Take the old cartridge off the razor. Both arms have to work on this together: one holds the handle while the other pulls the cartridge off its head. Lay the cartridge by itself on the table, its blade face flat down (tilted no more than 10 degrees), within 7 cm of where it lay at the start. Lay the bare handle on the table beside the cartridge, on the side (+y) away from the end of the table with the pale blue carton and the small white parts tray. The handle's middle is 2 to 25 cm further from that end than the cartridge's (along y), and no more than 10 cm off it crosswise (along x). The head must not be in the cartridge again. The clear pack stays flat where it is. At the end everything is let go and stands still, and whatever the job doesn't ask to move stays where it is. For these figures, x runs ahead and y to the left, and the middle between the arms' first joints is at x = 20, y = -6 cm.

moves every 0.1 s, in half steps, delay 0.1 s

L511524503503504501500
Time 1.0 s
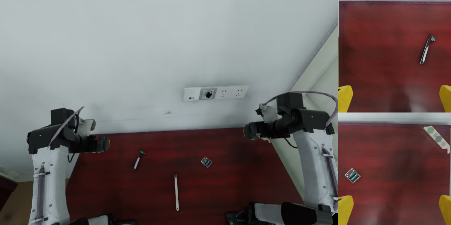C547 R596642344499589546600499505094 L419644333499590543600499505094

L523546507504506500500
L536562506509510499500
L542560502513512499500
L537548498512510500500
L538548500511510498492
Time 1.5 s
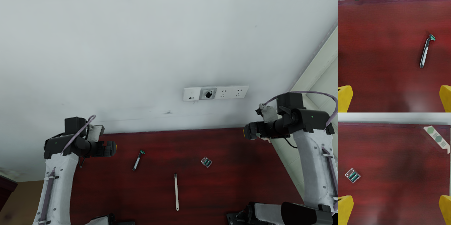C547 R596642344499589546600499505094 L423657335501589545600499499094

L541554505513510499492
L541556505512510497500
L542558502511510498491
L541560505511510498491
L540558503511508498495
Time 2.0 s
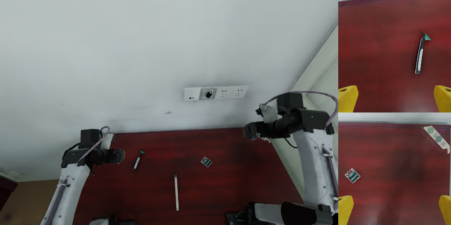C547 R596642344499589546600499505094 L431671337506586551600499491080

L537560503511508498490
L538560505512508500491
L536558506512508500500
L536560506511508498491
L535558507511508498491
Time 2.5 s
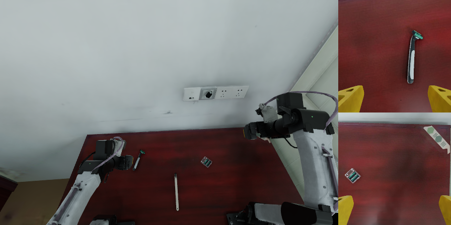C547 R596642344499589546600499505094 L440687339511581557598499482065

L534556502509508499495
L524540501504506500500
L519536500503504501494
L518530506504504500494
L519530504
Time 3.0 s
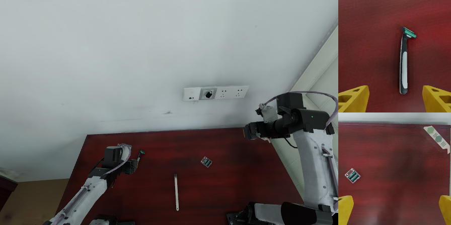C547 R596642344499589546600499505094 L445696339515579560597499478056

L515528502503504501500
L514520503
L511518503
L511516503503502501500
L511514503
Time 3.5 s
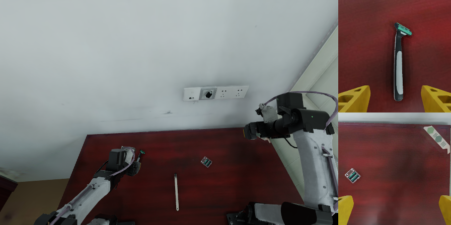C547 R596642344499589546600499505094 L447702340516578561597500475055

L511514503504502500500
L509510504
L507506503
L506502501
L505498504
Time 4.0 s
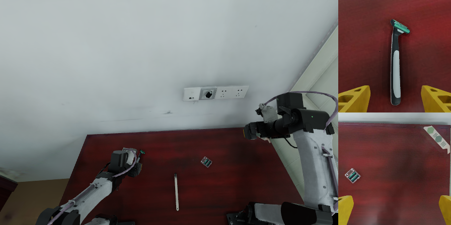C547 R596642344499589546600499505094 L448704340517577562597500474055

L504498502
L504496502
L504496502
L502496503
L502498503
hold
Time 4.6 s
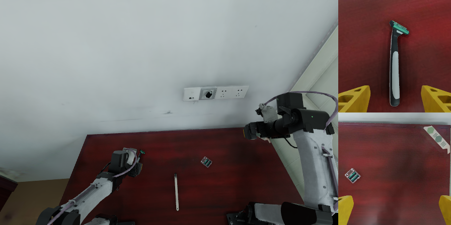C547 R596642344499589546600499505094 L449704340517576562597500474055

hold
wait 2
L503510517
L507522534
L508530540
L509520544
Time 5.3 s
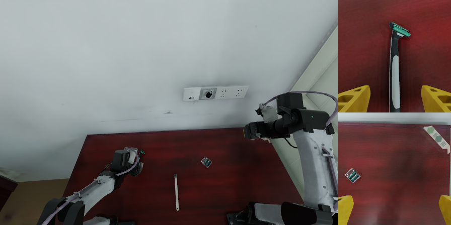C547 R596642344499589546600499505094 L449708342516577562597500474055

L508506547
L510496546506498499500
L508494540506498499500
L507494534506498499500
L507494534506500499500
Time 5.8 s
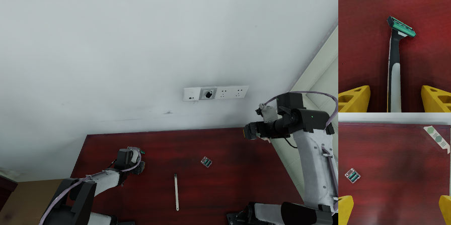C547 R596642344499589546600499505094 L450714346516579560597500475055

L505496530506500499500
L505502523
L503508517
L503508512
L501508506
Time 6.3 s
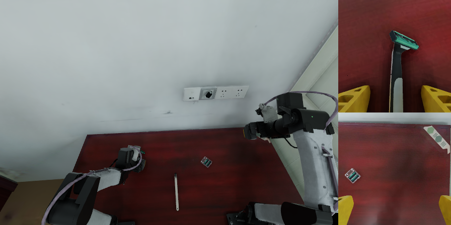C547 R596642344499589546600499505094 L451714350516575564597500475054

L502508503
L501508502
L501508502
L501508502
L501508502
L501508502
L501508502
R478502499499500510500 L501508502496500500460
R457506499498500520500 L501508502496500500460
R433508499497500530500 L501508502496500500467
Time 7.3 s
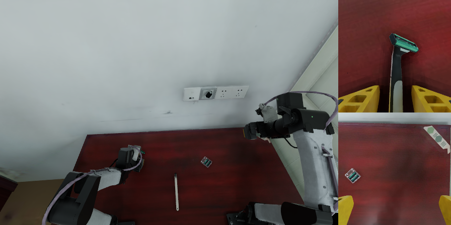C547 R595642344498589546600500505094 L451714351516575564597500475024

R419512499495500538500 L500508500496502500485
R409512498495502545500 L500480500496500500488
R400510499496504550500 L500454496496500500488
R421504497498504539500 L500448500500500500488
R418500492498504542500 L504426510507500489490
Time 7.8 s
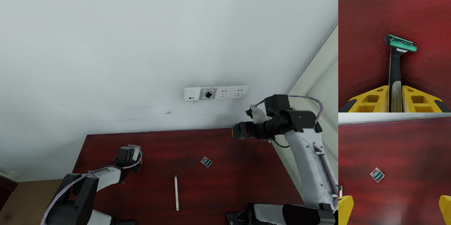C547 R581645345480588542598520505094 L450714348515580558597500476013

R410496492500504545500 L510402520508498479490
R421496490498504539500 L512398528513498475490
R419498487496504543500 L513400532515494467490
R411500489495504545500 L513412520508492460490
R423498486494502539500 L511426514506494464490
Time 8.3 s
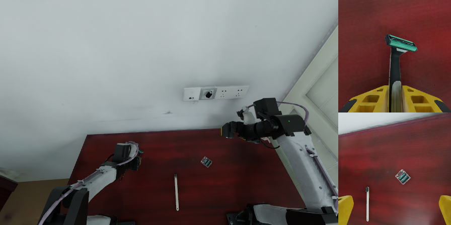C547 R565647346461581543591542504094 L451705346523581554597487479013

R419498484491502543500 L516418518507494458490
R414498487494502546500 L517414516505494455490
R424498484492500540500 L515418517506496461490
R422498480488500541500 L517414516507496458490
R415498485490502544500 L518412510506496456490
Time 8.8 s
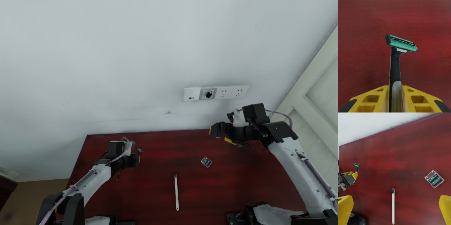C547 R551649346444571542579561502094 L453698345537578550593465486013

R427498482491500539500 L515418512507496462490
R427500477487502539495 L516412511508496460490
R420498481489502542495 L515410509505494455490
R432498478488500538500 L512416509506496461490
R433504476482500539500 L514412508507496458490
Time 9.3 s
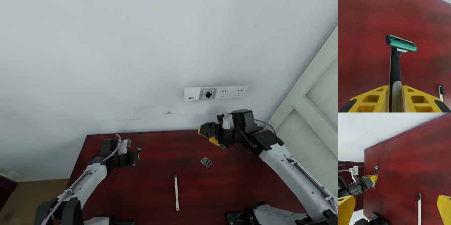C547 R536650346429556542563578502090 L455691344551571548583444494013

R425502481486500542500 L515410505505496455490
R434500477486498535500 L511416507507496462490
R433508476482498535500 L512412504506496461490
R426504483485500540500 L513408502503496456490
R437508482482500532500 L509414504505496462490
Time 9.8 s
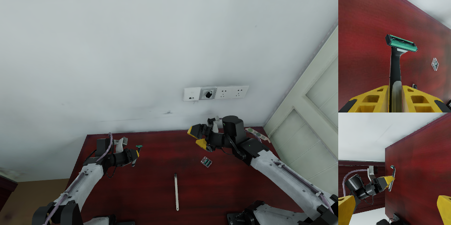C547 R523650346418539542544590503090 L456685343562562547570429501013

R438522484477500531500 L513412502505496459490
R429524492481502533500 L512410497503496456490
R441524492482502528500 L509416499506496464490
R440532495476502526495 L510416496503496460490
R433524499481504533495 L510414494501496457490
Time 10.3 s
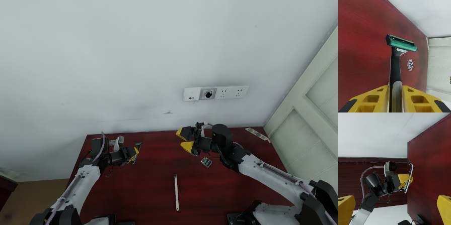C547 R507650344409518538519598499088 L458676342573548548551414509013

R444522497483504525500 L506424491503496463490
R441534496478504525500 L508428486498498459490
R434522501482504532500 L510432482494498457490
R442522498484504527500 L508446479493498462490
R441536499480504524500 L510446475489498460490
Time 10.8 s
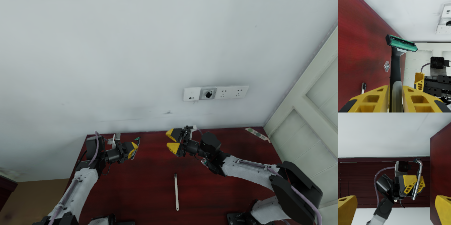C547 R493652344407499537497600496085 L460665343580532551530405512013

R434522501484504531500 L507442474489496455490
R444520502485504526500 L506450475488498462490
R440516506485504526500 L505454474482498459490
R444488512491504531500 L504456476484498463490
R440484509494502532500 L504458476484498463490
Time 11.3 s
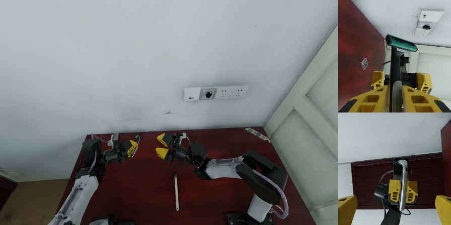C547 R482657343409486538481598491085 L461657342583517553510402515013

R458492508492502521500 L502470477485500472490
R466488509493502519500 L502476480484500475490
R470476512497502521500 L503476482489500479490
R469474510497502521500 L501474483493500481490
R471484506496502517500 L501478483492500484490
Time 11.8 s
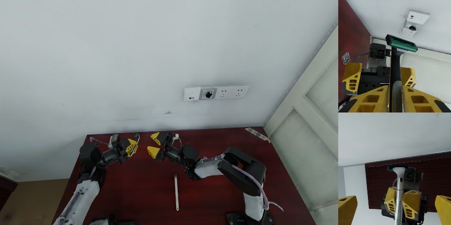C547 R474657345412475540468594488085 L462653340584506554493403522013

R474486504498500515500 L501480483493500485490
R476484503498500515500 L501480483497500488490
R477484505497500514500 L502480485498500489490
R476484503497500514500 L500480486498500489490
R479484501498500513500 L500482488502500492490
